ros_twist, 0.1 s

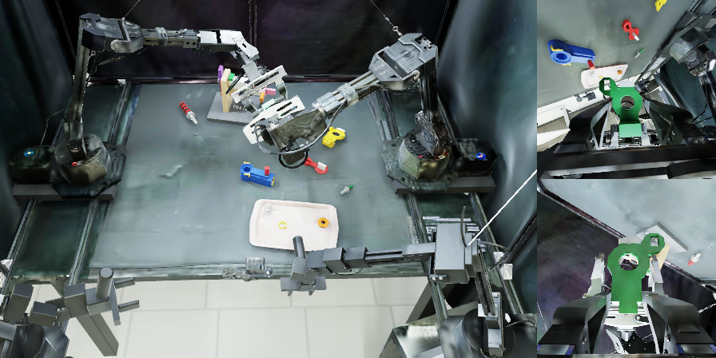R 12 -44 239, 89 4 -45, -25 87 -43, 34. L 34 -54 201, -60 -49 -63, 26 -87 42, 59. Camera -883 -16 1017, 65 -2 -76, -2 -100 0

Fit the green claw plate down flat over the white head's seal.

right_twist: {linear: {x: 0.000, y: 0.000, z: 0.000}, angular: {x: 0.00, y: 0.00, z: 0.00}}
right_gripper: {position: 0.000}
left_twist: {linear: {x: -0.006, y: 0.003, z: 0.002}, angular: {x: 0.00, y: 0.00, z: 0.00}}
left_gripper: {position: 0.060}
